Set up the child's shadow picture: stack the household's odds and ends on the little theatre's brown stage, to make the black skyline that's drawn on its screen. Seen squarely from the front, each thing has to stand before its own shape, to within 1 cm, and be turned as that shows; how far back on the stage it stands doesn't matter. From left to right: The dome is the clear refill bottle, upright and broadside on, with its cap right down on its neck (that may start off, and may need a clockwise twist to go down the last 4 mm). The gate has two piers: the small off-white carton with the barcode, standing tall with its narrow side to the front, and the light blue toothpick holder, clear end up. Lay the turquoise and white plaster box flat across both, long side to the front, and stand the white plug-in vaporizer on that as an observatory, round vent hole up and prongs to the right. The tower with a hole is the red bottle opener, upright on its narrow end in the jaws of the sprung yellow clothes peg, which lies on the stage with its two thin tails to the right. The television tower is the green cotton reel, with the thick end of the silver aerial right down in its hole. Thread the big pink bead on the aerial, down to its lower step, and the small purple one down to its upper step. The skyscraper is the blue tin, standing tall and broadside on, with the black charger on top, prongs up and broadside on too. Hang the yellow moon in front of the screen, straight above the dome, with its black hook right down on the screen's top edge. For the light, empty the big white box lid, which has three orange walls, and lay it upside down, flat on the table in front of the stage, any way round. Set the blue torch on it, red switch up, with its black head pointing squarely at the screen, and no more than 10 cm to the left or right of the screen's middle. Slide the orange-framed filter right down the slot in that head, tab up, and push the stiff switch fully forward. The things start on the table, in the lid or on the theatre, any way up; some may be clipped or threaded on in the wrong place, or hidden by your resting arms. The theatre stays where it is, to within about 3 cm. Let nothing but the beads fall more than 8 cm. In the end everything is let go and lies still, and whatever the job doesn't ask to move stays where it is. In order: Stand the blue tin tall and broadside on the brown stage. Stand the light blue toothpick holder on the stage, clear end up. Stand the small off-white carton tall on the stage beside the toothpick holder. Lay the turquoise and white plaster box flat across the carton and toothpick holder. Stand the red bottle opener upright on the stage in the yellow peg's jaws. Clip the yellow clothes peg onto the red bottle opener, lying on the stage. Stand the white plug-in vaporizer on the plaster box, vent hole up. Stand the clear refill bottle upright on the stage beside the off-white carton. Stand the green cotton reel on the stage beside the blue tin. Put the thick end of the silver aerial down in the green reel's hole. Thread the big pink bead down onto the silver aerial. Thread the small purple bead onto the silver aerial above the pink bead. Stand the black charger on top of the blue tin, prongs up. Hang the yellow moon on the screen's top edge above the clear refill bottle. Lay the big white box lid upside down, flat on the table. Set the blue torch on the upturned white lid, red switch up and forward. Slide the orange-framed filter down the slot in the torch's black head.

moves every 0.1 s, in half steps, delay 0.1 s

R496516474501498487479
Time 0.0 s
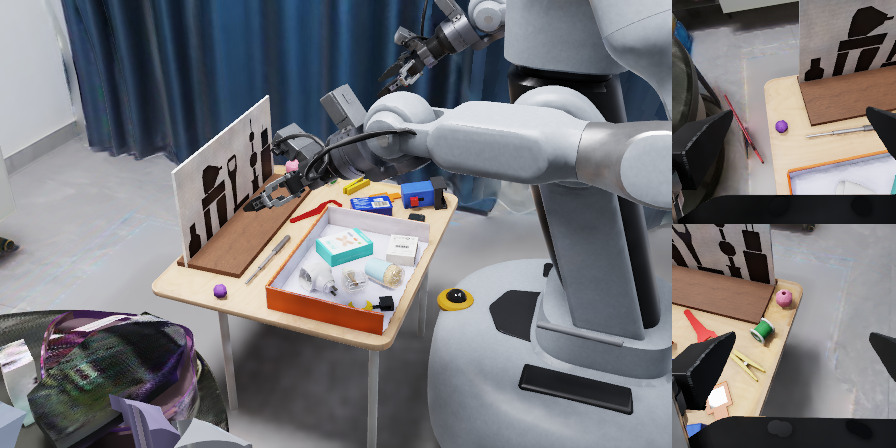C531 R516642626421561508509499600099e657574587 L462641499428557541552504585098e589587419

R491532449500496477479
R482520443500494482485
R483522447500494477500
R485530442502494468500e451466626
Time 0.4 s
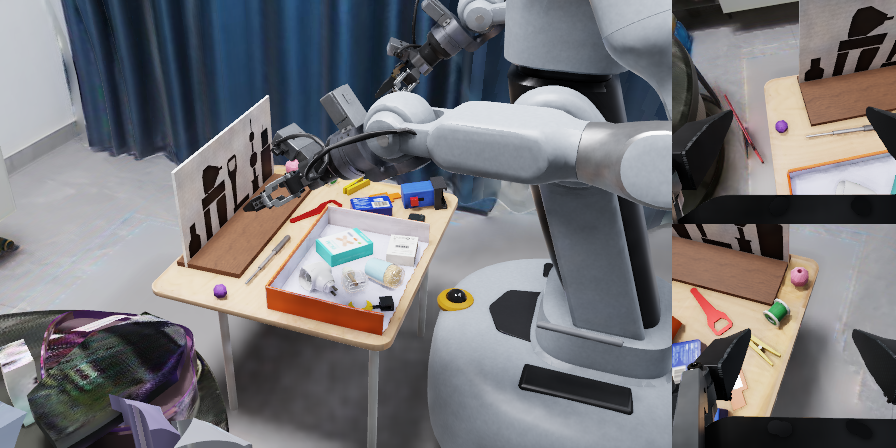C531 R516648618431572506507498600078e652575592 L462641499428557541552504585098e589587419

R481526439502492467500e417408719
R494534442505486462500e373390719
R500540442504486460500e342404669
R502540450504488460500e330422619
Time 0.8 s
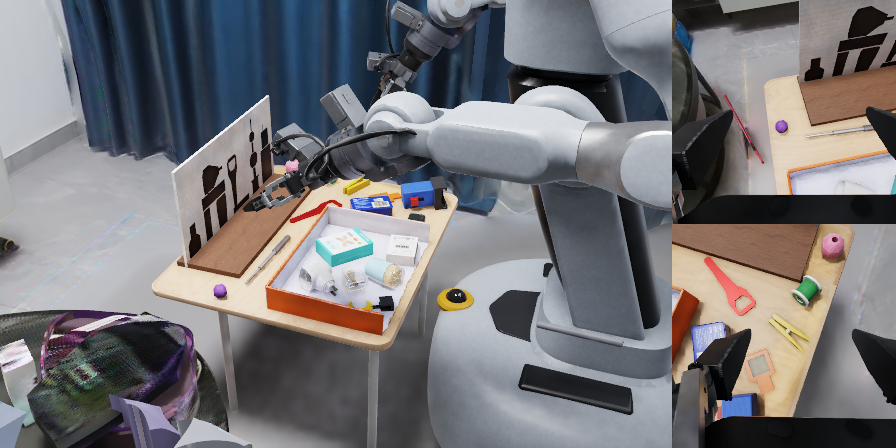C531 R512653605449586503504498600078e634563623 L462641499428557541552504585098e589587419

R499538455505490462500e322434581
R496536458507490461500e316440554
R494536460507490461500e313444528
R490534461505490464500
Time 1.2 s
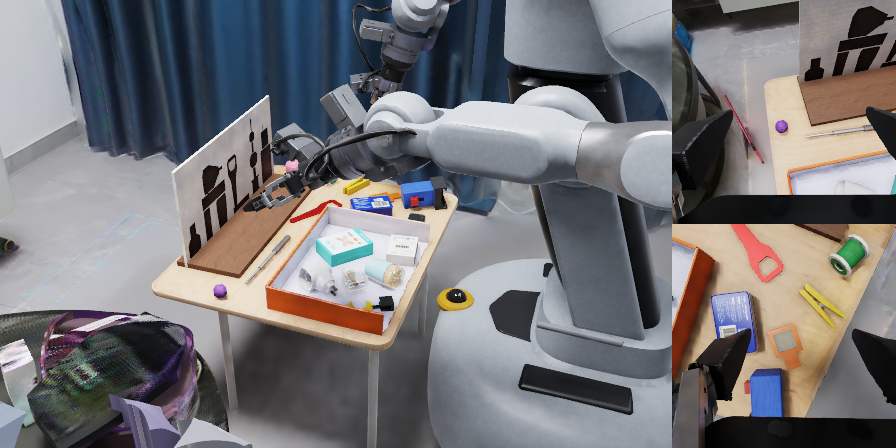C531 R512661594474597501498498600078e600551638 L462641499428557541552504585098e589587419

R490536467506490466500
R487538466506492466500e321442460
R486538468506492468500e322440439
R487536481507492471500
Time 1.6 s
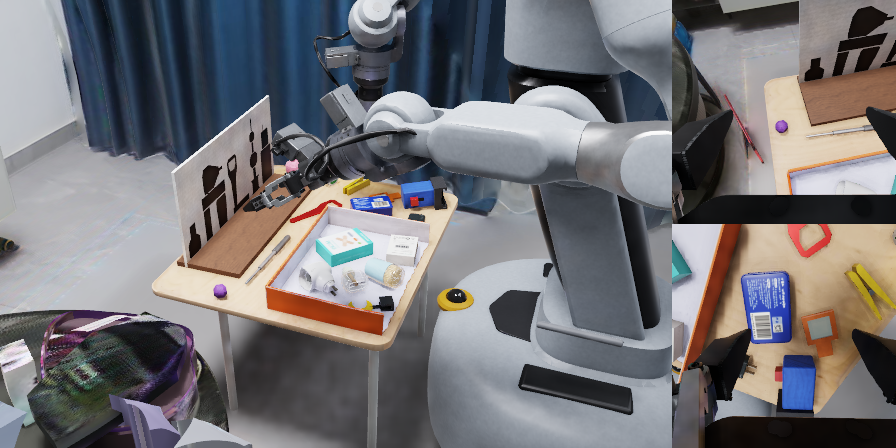C531 R511668582501600500492500600078e565542634 L462641499428557541552504585098e589587419

R490530492507494480500
R493528498505496486500
R497526497503498489500e430474443
R500524498503498489500e438478443
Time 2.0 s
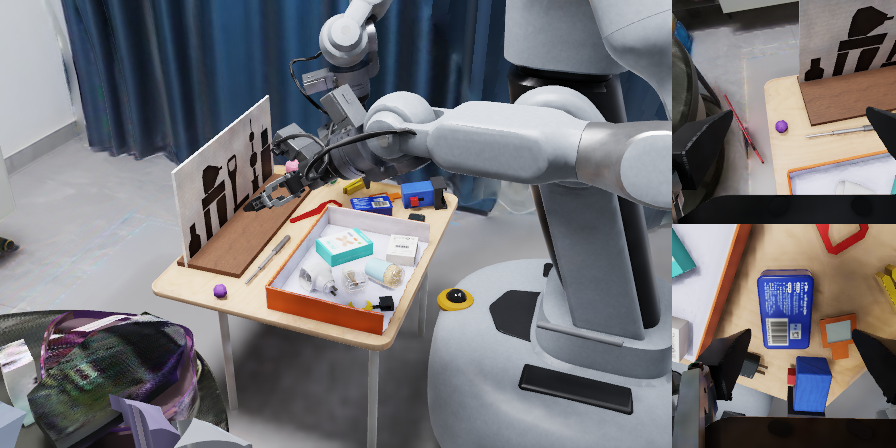C531 R510674577515599502488500599078e543535621 L462641499428557541552504585098e589587419

R496518501504498491500
R497516503502498493500
R498512499503498495500
R498510499503498495500
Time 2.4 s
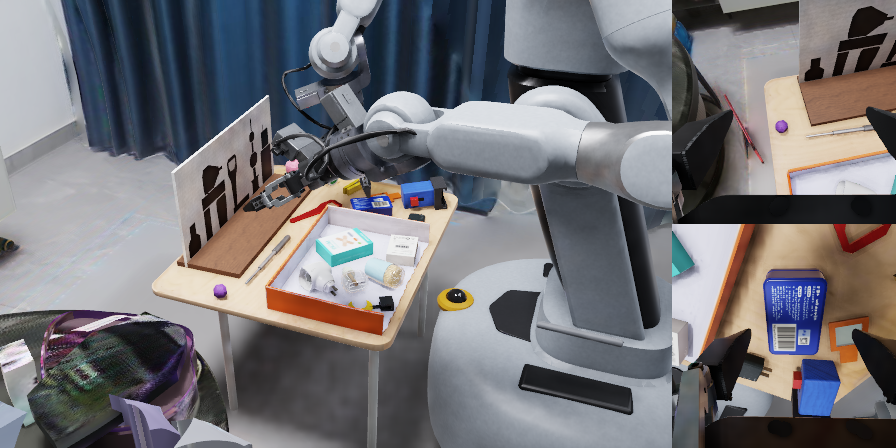C531 R510678575521598503487500599078e534532611 L462641499428557541552504585098e589587419

R499512496501498496500
R498512500501498496500
R499508502e478490468
R495502505
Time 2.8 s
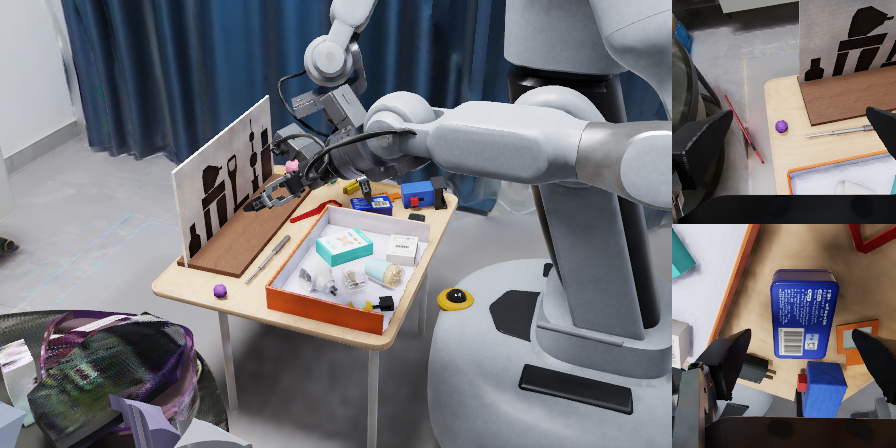C531 R511680574525597503486500599078e529531605 L462641499428557541552504585098e589587419

R496500507
hold
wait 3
R506514500502502500500
R512528499
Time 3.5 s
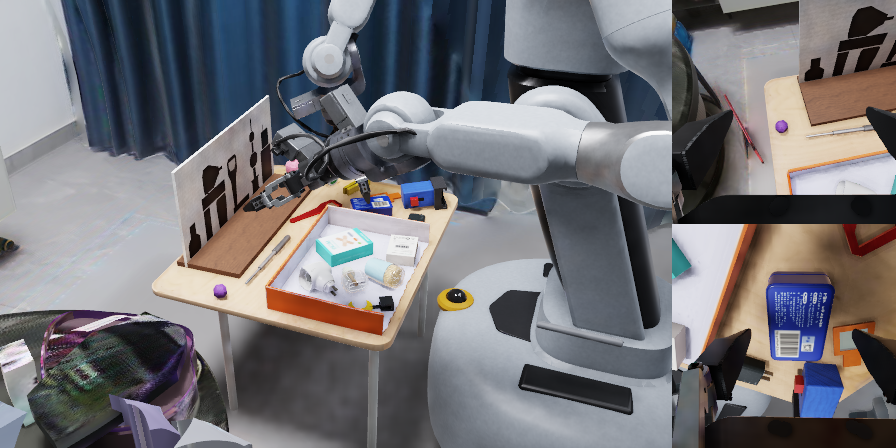C531 R510680575525597504486500599078e528531603 L462641499428557541552504585098e589587419

R518532500
R515522500
R506518500
R506518500
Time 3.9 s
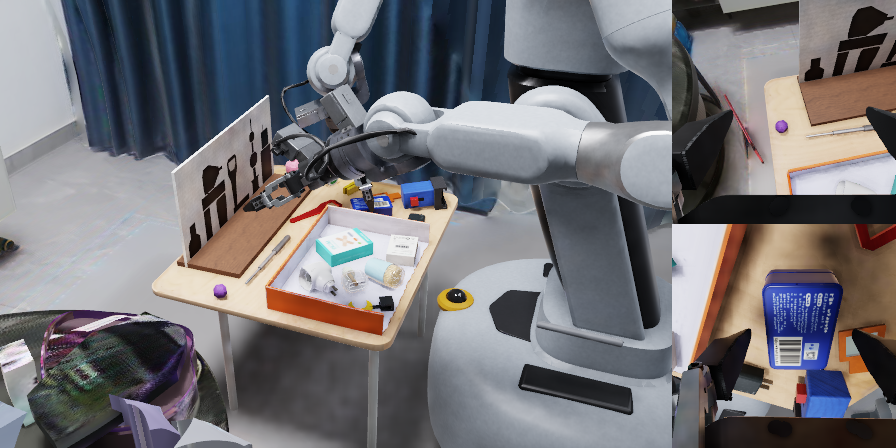C531 R512685575525597504487499599078e528535602 L462641499428557541552504585098e589587419

R508518500
R506516500
R506514499
R506514499
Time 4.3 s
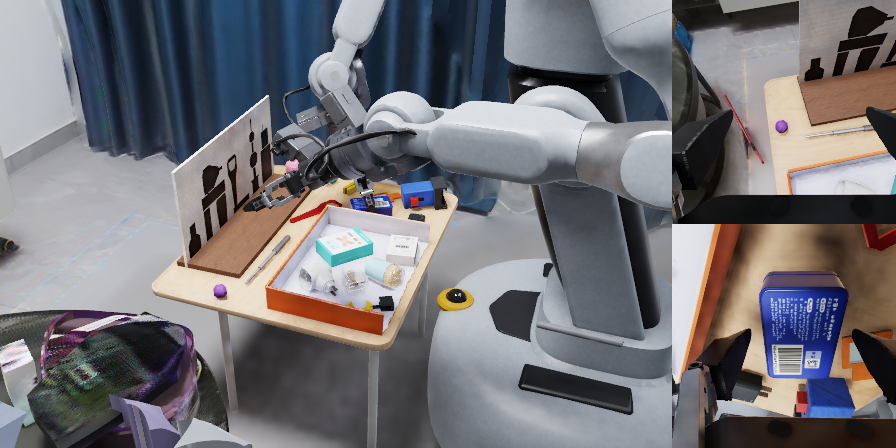C531 R513688575525597504487499599078e529537601 L462641499428557541552504585098e589587419

R506512499
R504510499
R504506501500500498492
R504502499500500498492
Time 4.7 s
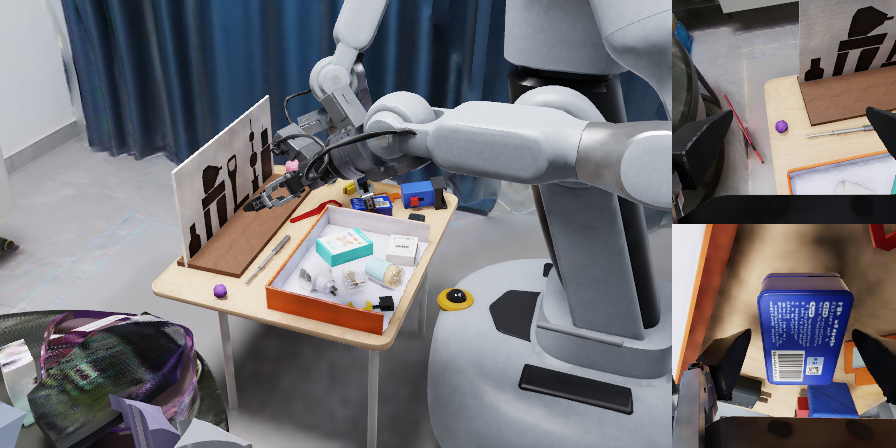C531 R513690575525597504487499599077e529538601 L462641499428557541552504585098e589587419

R502502500500500500484
R502502500500500500484
R504502499500500498484
R504502499500500498484
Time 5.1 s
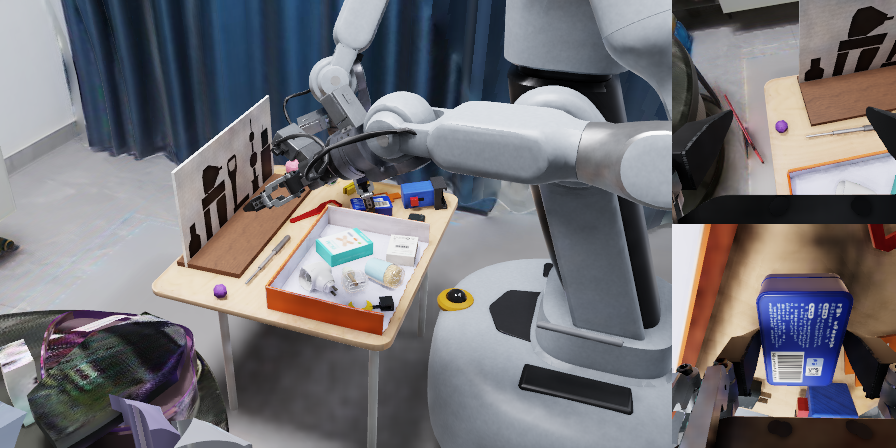C531 R513690575526597504487499599058e529539601 L462641499428557541552504585098e589587419

R502502500500500500484
R504502499500500500484
R504502499500500500492
R504502499500500500492
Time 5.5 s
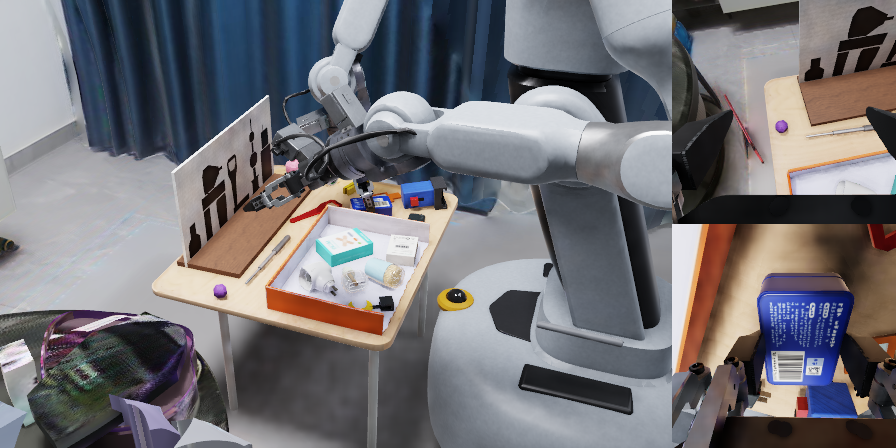C531 R513690575526597504487499599052e529539600 L462641499428557541552504585098e589587419

R504502499500500500492
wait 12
R502482500
R502464500499500502490
R481454513502504518490
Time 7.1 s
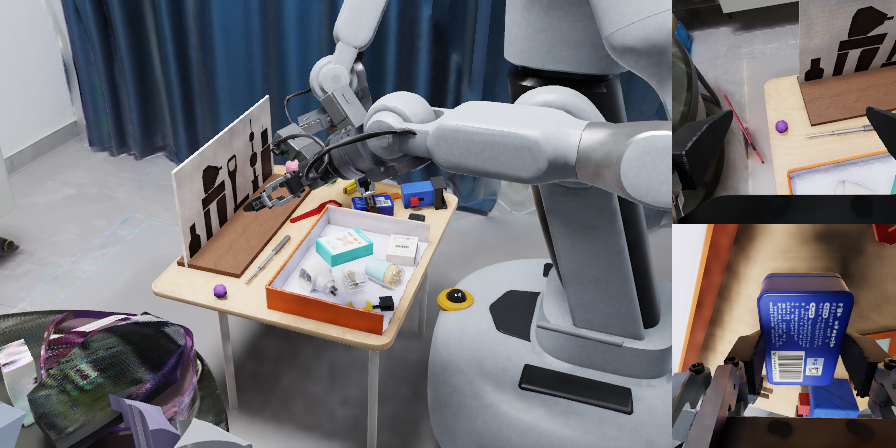C531 R514688575525597504487499599052e529537602 L462641499428557541552504585098e589587419

R465454523504508532490
R468462522502508533490
R468472522502508533490
R468480522504508532490
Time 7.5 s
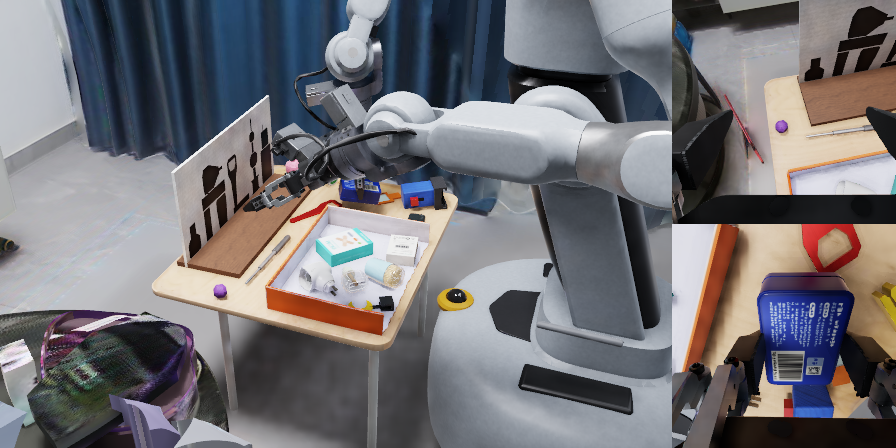C531 R506680580503600506493494600052e532528611 L462641499428557541552504585098e589587419

R471482524504508532490e539500548
R473484523504508532490e543510547
R474488521502508533490
R475490516502508533490
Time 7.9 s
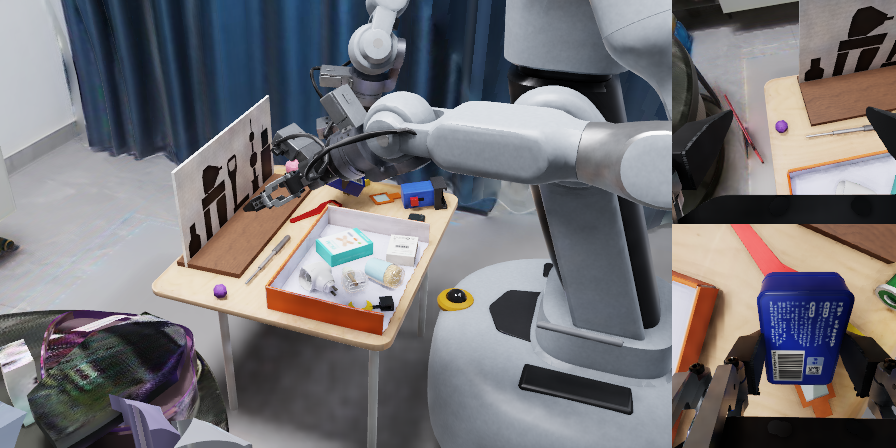C531 R497677585478597510501490600052e539527620 L462641499428557541552504585098e589587419

R477492522504508532490
R479494524504508532490
R479494524504508532490
R478496526503508530490
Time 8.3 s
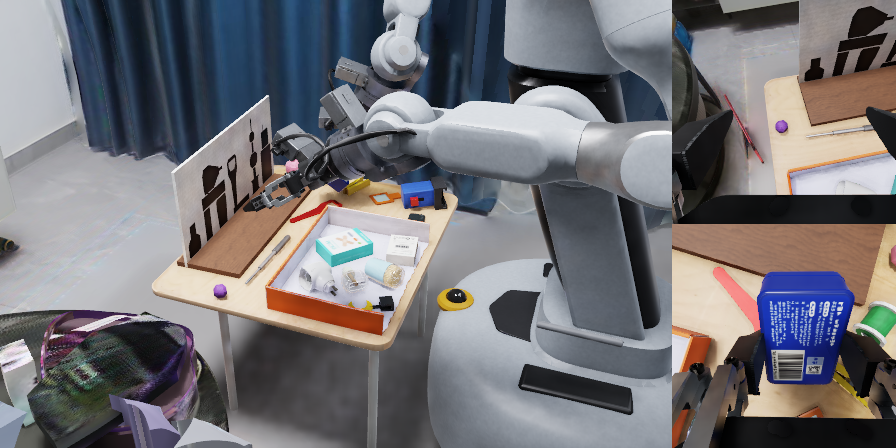C531 R490674590454588514510489599052e544531623 L462641499428557541552504585098e589587419

R475498525503510530490e527542510
R472496530504510534490e531550507
R472496530504510534490
R470498530504510532490
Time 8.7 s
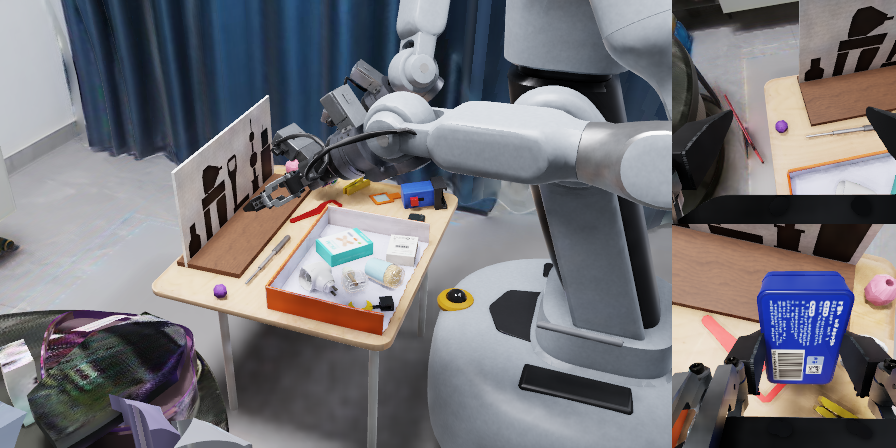C531 R483672594434573519518490598052e548540624 L462641499428557541552504585098e589587419

R468496529504508532490e536562497
R466498529506508533490e547572497
R467500539504514534490
R464502538504512532490
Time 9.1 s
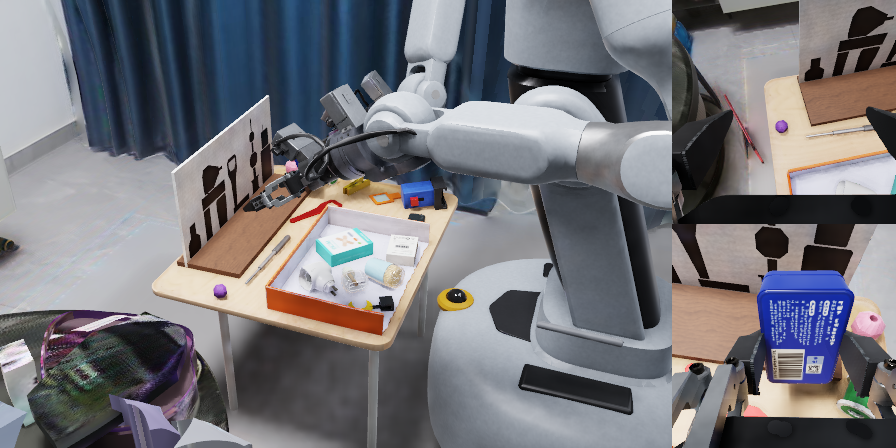C531 R476671599419554525526493596052e555552622 L462641499428557541552504585098e589587419

R464502530505508528490e545568481
R473504525505506519490e559564489
R485512532501508514490
R486512526501506514490
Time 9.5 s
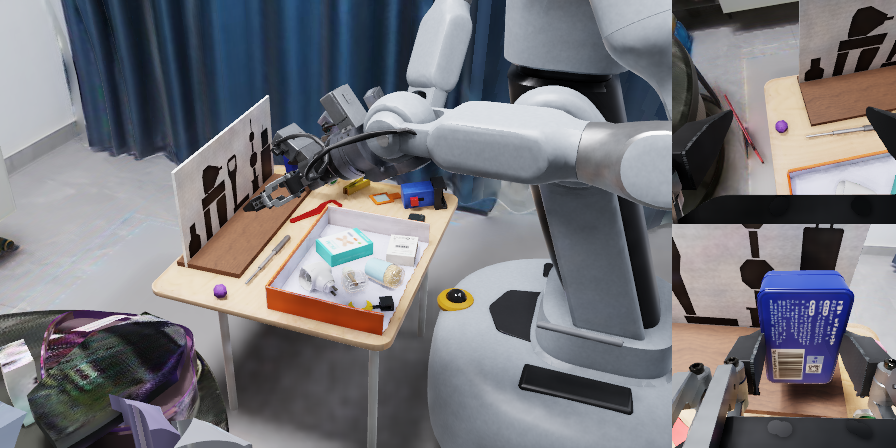C531 R469671603412538530531497595052e562565618 L462641499428557541552504585098e589587419

R488512517503504512490e542548479
R491512513500506508490
R491510515502506508490
R488506509502502510490e535538475
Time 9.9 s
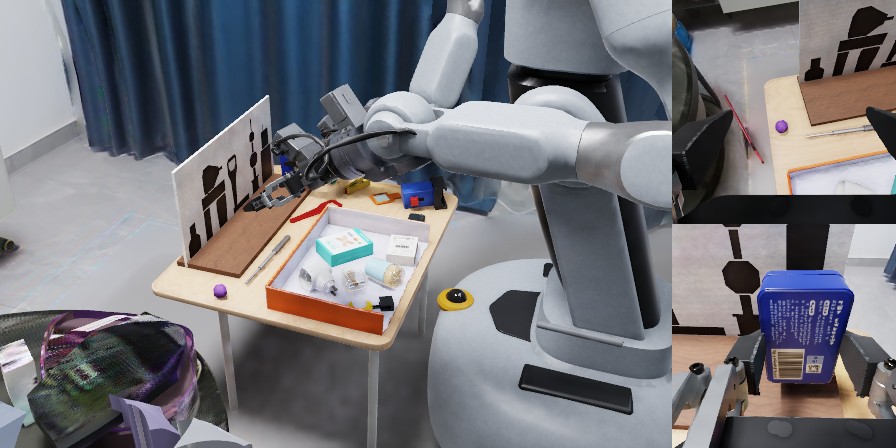C531 R467673606410530533534498594052e570573614 L462641499428557541552504585098e589587419

R493512512500504508490e538540472
R496510517501506504490
R497504511
R497500503e509506496
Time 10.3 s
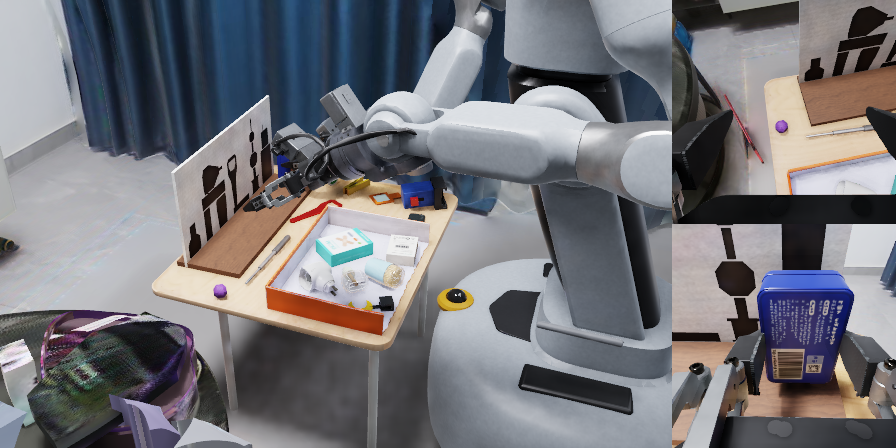C531 R465675608410526534535499594052e575579610 L462641499428557541552504585098e589587419

Re510506498
R503502503
R501500506
R501500504
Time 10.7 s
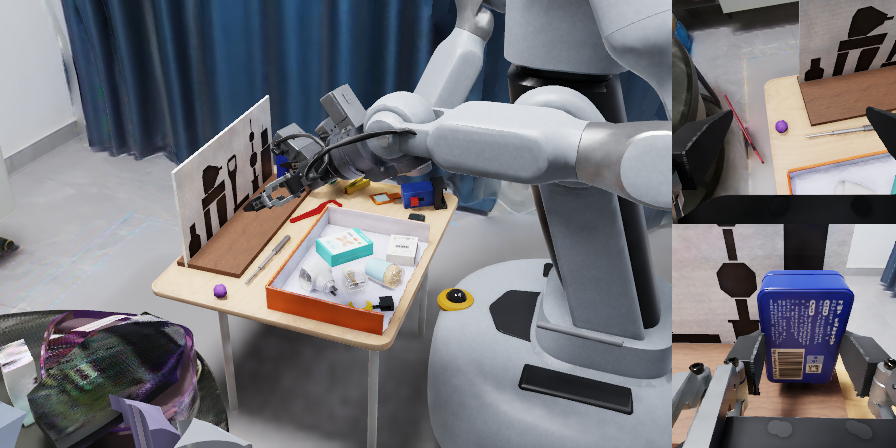C531 R465675607410526534535499594052e575580609 L462641499428557541552504585098e589587419

R501500504
R501500504
R501500504
R501500504
R501500504
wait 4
R500508502
R500516502498500499490
R500518500
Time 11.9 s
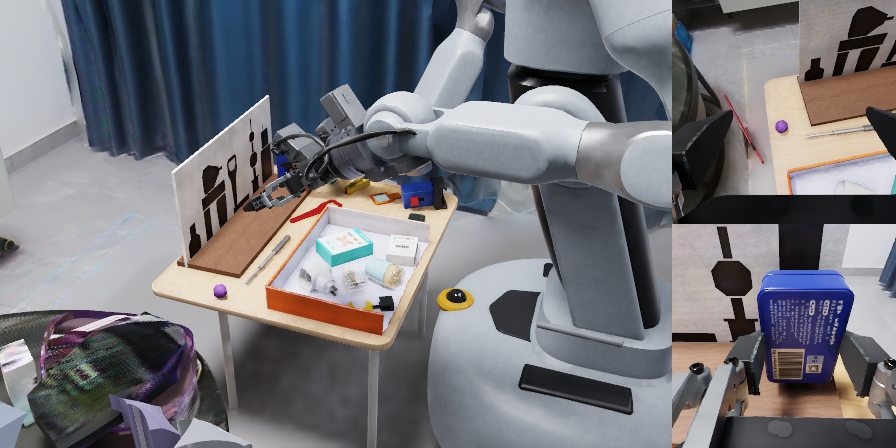C531 R465675608410526534535499594052e576580609 L462641499428557541552504585098e589587419

R497512497e527520483
R497512497e532524480
R503516503
R498510500
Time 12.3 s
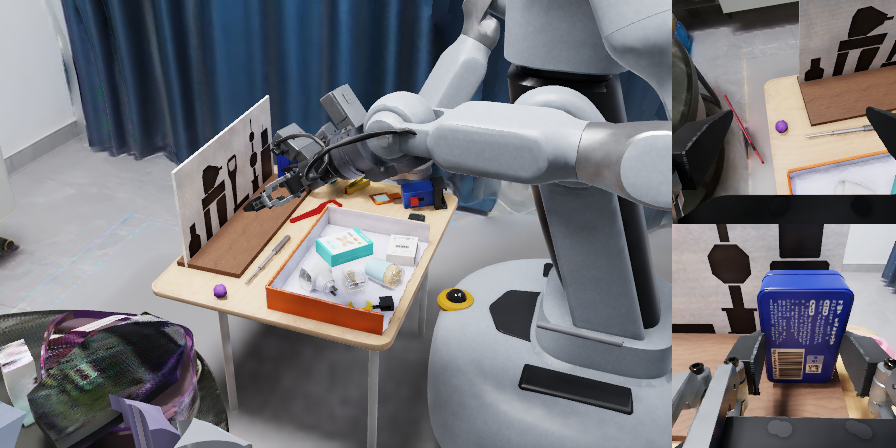C531 R465679608410527534535499594052e580583606 L462641499428557541552504585098e589587419

R497506497
R497504497500500500522e514510490
R499504496500500498522e515508492
R501504498498500499517
